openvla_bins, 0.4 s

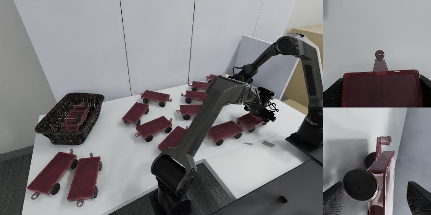R 491 -107 1032, 56 8 83, 39 -90 -17, 68. L 487 37 860, 61 37 71, 50 51 -70, 75. Camera 569, 0 -81 -58

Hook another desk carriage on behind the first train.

121 126 116 128 128 128 174 128 128 128 128 128 128 158
